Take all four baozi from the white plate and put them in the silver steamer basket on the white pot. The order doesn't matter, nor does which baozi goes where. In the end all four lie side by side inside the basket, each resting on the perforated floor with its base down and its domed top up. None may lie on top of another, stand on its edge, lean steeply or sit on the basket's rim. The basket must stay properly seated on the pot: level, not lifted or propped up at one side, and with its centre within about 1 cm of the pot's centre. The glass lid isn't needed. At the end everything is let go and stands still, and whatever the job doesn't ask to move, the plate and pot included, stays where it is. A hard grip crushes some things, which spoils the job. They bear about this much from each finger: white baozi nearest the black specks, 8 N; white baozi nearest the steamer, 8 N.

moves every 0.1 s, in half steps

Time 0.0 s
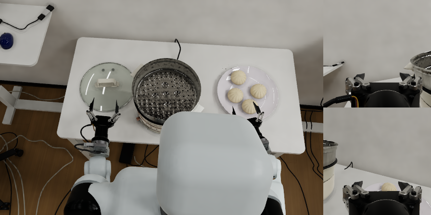C567 R587788380483519597597485520090e587759219 L439771376500506600598519499090e450757213

R503508508494500500500
R505518515487500499500
R506520526479498498500
R506526533470498498500
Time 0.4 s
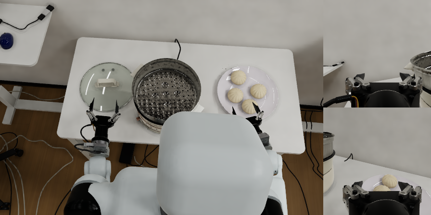C567 R588795382484533593597488521090e590760223 L439771376500506600598519499090e450757213

R507516535469498496500
R505510535469496496500
R505510535469496496500
R507508535471498496500
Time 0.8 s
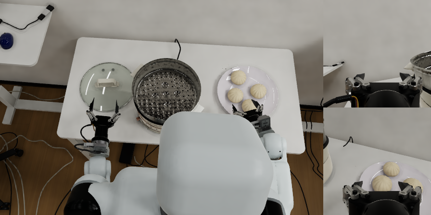C567 R589800387484555582597492525090e600759236 L439771376500506600598519499090e450757213

R506512533468498498500
R508516534468498498500e665402598
R516516533470496494500e702344618
R530526521467496486500e669336624
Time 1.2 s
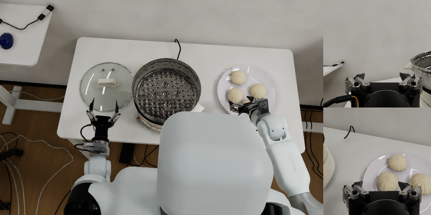C567 R586805392481571568596501526090e622747253 L439771376500506600598519499090e450757213

R545518517474498485500e606372603
R539504521485498489500
R521506517490498493500
R511506515491500496500e520456550
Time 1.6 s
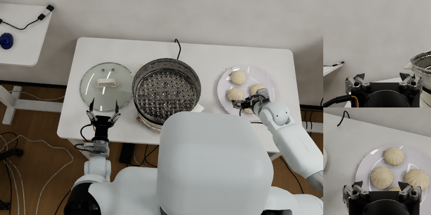C567 R590808394483579559596500527090e634731268 L439771376500506600598519499090e450757213

R511506515491500496500e519456547
R513500514494500498500
R513500516496500498500
R508506512494500498500
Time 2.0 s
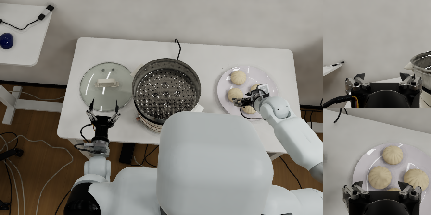C567 R592809397484582555596500527090e636725274 L439771376500506600598519499090e450757213

R503504508e505480524
R502498505e503486512
R507498503
R506498502
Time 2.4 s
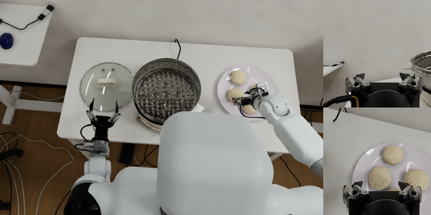C567 R592809397485583554596500528090e636723277 L439771376500506600598519499090e450757213

R504498502
R504498502
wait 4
R498510504
R498520510
R490536518
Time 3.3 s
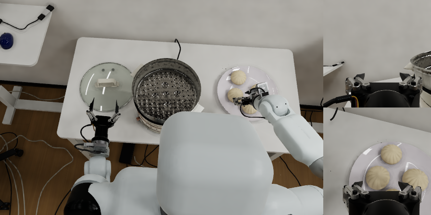C567 R593812399486583554596499527090e636724278 L439771376500506600598519499090e450757213

R484542522e489504537
R485530515e497490533
R493522517
R495520522
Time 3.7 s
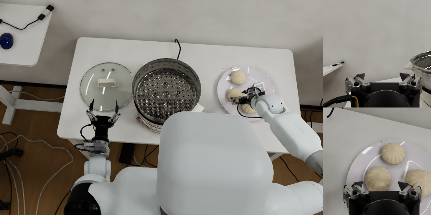C567 R592818402486583554596499527090e634724283 L439771376500506600598519499090e450757213

R489526517
R487518510e494494524
R490514509e499486523
R496510509
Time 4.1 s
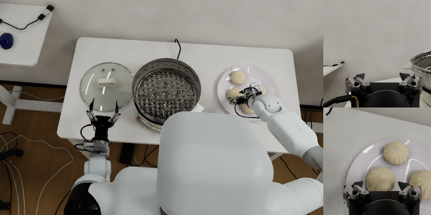C567 R591822404485583554596500527090e633724287 L439771376500506600598519499090e450757213

R499510513
R492512509
R491508505e497490516
R491508505499498502495e499486519
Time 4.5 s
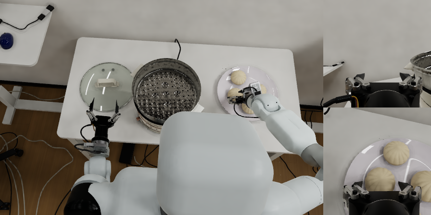C567 R590824405485583554596500527090e632724289 L439771376500506600598519499090e450757213

R497506507500498500495
R499504508500500500495
R490502502500500500495
R493500501500500500495
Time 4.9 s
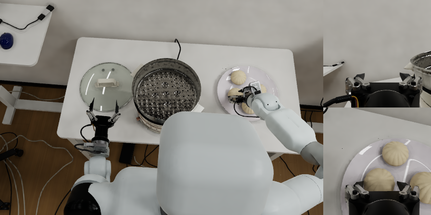C567 R591825406485583554596499527083e632723291 L439771376500506600598519499090e450757213

R494500500499498502495
R492500499499498502495
R496500498500500500495
R498502499500500500495
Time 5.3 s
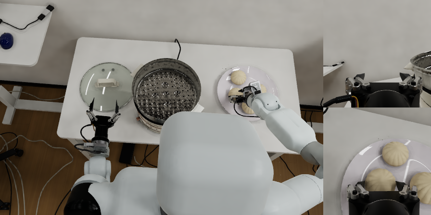C567 R590824407485583554596499527077e632723291 L439771376500506600598519499090e450757213

R494502498
R496500498
R498500499
hold
R498502499500500500495
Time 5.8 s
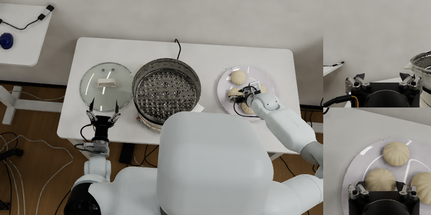C567 R590825406485583554596500528075e632723291 L439771376500506600598519499090e450757213

R498502499500500500495
hold
hold
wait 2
R500486500
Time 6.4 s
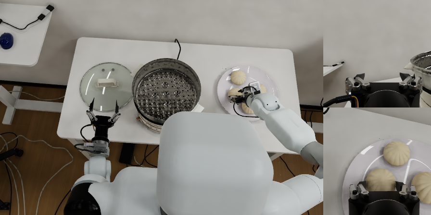C567 R589825406485583554596500528072e632723290 L439771376500506600598519499090e450757213

R500474500
R501446503
R506424507
R498396510503494499500e526444496
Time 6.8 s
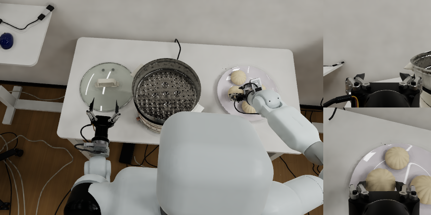C567 R588815405484584552596501529071e634719289 L439771376500506600598519499090e450757213

R492386508503490499500e527436498
R483378510503488499500
R470384509503486499500
R443396511504484500500
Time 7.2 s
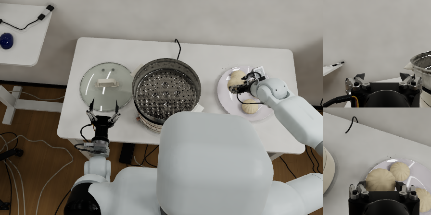C567 R581795406479583551593501537071e638708291 L439771376500506600598519499090e450757213

R429406509503484499500
R420414510503482499500
R417412512503482497500
R415418510503484499500
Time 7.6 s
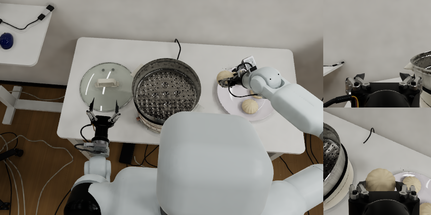C567 R566780406473584548588501547071e636694299 L439771376500506600598519499090e450757213

R417422511503486499500
R433436509503490497500
R443446506503490497500
R461462505503494499500
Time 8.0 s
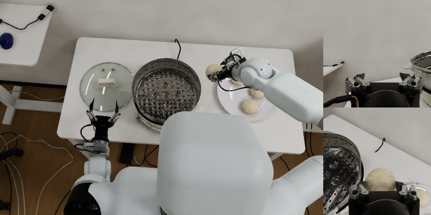C567 R553769407470583547585500553071e633684306 L439771376500506600598519499090e450757213

R476474505
R490488502e492470509
R496494500e496474505
R502494501
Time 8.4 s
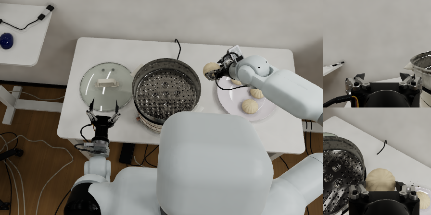C567 R551767407470583547585500553071e631680308 L439771376500506600598519499090e450757213

R501494503
hold
R502496501
hold
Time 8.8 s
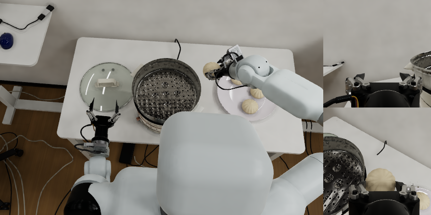C567 R550767407470583547585500553071e631680308 L439771376500506600598519499090e450757213

hold
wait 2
R487500501
R473500502
R447500502
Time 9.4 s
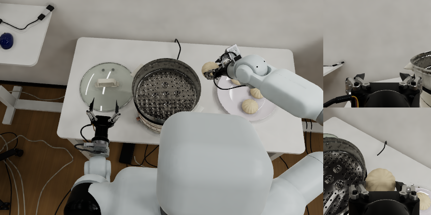C567 R548766408471583548585500552071e630679310 L439771376500506600598519499090e450757213

R428500500e462470545
R416500499e454462552
R421498501
R419498502
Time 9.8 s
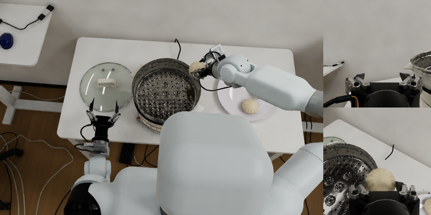C567 R535767408471583547585500553071e623675318 L439771376500506600598519499090e450757213

R419500501
R417500502e440472549
R417500502e437468547
R422500504
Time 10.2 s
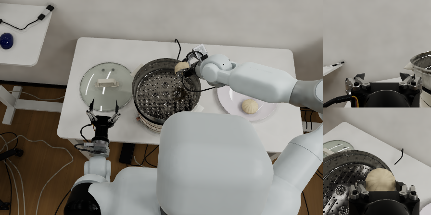C567 R519767408471583547585500553071e612671327 L439771376500506600598519499090e450757213

R420504503
R419512502
R419518501e433496539
R424528500e432500537
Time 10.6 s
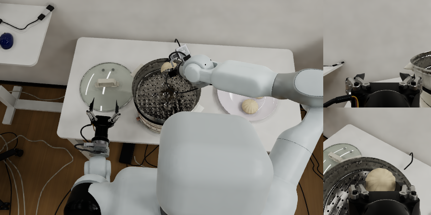C567 R504769408470583547585500553071e600672335 L439771376500506600598519499090e450757213

R430536501
R440550498
R450560496
R471544496
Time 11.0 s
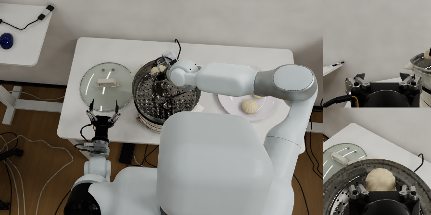C567 R495776409470583548585500553071e591675340 L439771376500506600598519499090e450757213

R484540497
R488540502
R490544498
R493532497
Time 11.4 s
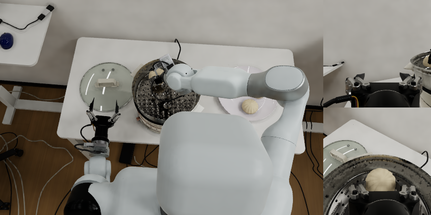C567 R492784409470583547585500553071e588680342 L439771376500506600598519499090e450757213

R494524498
R496522500
R496524498
R498522499e502524501
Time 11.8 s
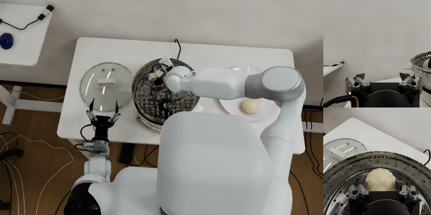C567 R492788409470583548584499554071e587682342 L439771376500506600598519499090e450757213

R498518499e504524500
R498516499
R501516503
R501512503
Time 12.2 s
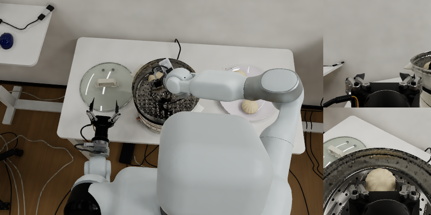C567 R492791409471583547584499553071e587685342 L439771376500506600598519499090e450757213

R499506502
R498504499
hold
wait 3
R500500500500498500518
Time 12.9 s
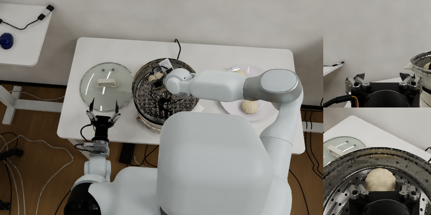C567 R491791409470583547584500554074e587686342 L439771376500506600598519499090e450757213

R500500500500498500518
R502500501500500500514
hold
hold
